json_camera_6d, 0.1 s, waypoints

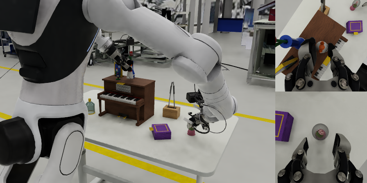R 258 146 1172, -18 39 90, 97 -8 23, 60. L -42 -118 1319, 70 66 27, 8 31 -95, 26. Camera 565, 0 -95 -31
{"right": {"position": [0.258, 0.146, 1.172], "rotation": [-0.160, -0.917, 0.365, 0.970, -0.077, 0.230], "gripper": 0.060}, "left": {"position": [-0.042, -0.118, 1.319], "rotation": [0.705, -0.689, -0.166, 0.078, 0.308, -0.948], "gripper": 0.026}}

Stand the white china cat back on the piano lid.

{"right": {"position": [0.252, 0.154, 1.196], "rotation": [-0.149, -0.914, 0.377, 0.972, -0.065, 0.227], "gripper": 0.061}, "left": {"position": [-0.043, -0.106, 1.322], "rotation": [0.704, -0.691, -0.163, 0.075, 0.302, -0.950], "gripper": 0.014}}
